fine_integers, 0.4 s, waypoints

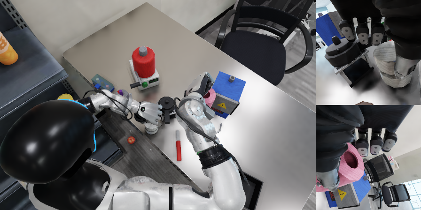R 334 -246 243, 18 -49 -85, -95 -30 -3, 64, tips 4 -65 140, 1 -151 136, 15 -88 86, 26 -92 78, 38 -100 70. L 278 -76 55, 0 -1 -100, 11 -99 1, 51, tips 1 71 132, 1 142 132, 11 95 81, 26 99 78, 41 102 69. Camera 1 -184 781, 43 13 -89, 28 -96 0
33369,-24563,24258,22238,-16453,6521,6423,376,-6474,14047,127,-15134,13571,1492,-8785,8560,2626,-9237,7788,3800,-10012,6977,27830,-7603,5499,31279,1730,19,5116,55,7149,13217,127,14220,13196,1111,9504,8109,2611,9913,7768,4051,10245,6860

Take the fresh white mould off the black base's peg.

33364,-24585,24343,22281,-16371,6521,4405,345,-6419,14047,145,-15101,13580,1492,-8785,8560,2626,-9237,7788,3799,-10013,6973,27757,-7585,4802,31378,1800,22,3519,55,7147,13217,132,14205,13196,1111,9504,8109,2611,9913,7768,4051,10245,6860
